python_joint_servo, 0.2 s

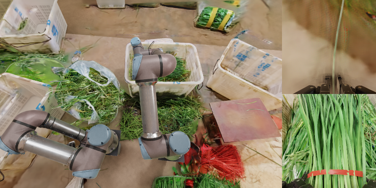R joints 102 -33 71 -130 -111 -78, 746 -5 302, 10 -33 -94, -99 -3 -10, 87. L joints 168 -2 133 -221 -91 -124, -76 499 16, 0 0 -100, 39 -92 0, 16. Camera -140 -5 1378, 46 2 -89, 9 -100 2
right.servo_j([1.783, -0.569, 1.241, -2.269, -1.932, -1.358])
right.gripper.move(0.087)
left.servo_j([2.937, -0.039, 2.323, -3.860, -1.584, -2.163])
left.gripper.move(0.016)

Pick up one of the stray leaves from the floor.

left.servo_j([2.938, -0.037, 2.319, -3.858, -1.584, -2.162])
left.gripper.move(0.017)
